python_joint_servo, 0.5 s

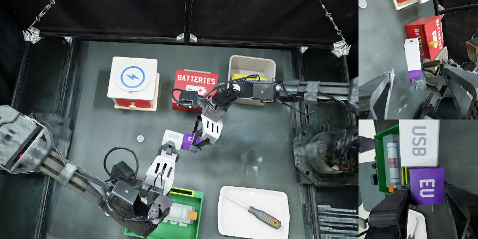R joints -18 7 24 53 49 -34, -1 -32 137, -49 48 -73, 79 -11 -61, 42. L joints -28 23 -8 47 96 164, -50 40 196, 78 -9 -62, 59 -25 77, 66. Camera -182 12 923, 30 0 -95, 4 -100 1
right.servo_j([-0.309, 0.116, 0.424, 0.926, 0.861, -0.587])
right.gripper.move(0.042)
left.servo_j([-0.492, 0.394, -0.144, 0.824, 1.680, 2.862])
left.gripper.move(0.066)

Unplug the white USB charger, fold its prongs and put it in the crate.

right.servo_j([-0.306, 0.101, 0.410, 0.941, 0.870, -0.597])
right.gripper.move(0.029)
left.servo_j([-0.480, 0.397, -0.136, 0.835, 1.685, 2.867])
left.gripper.move(0.065)
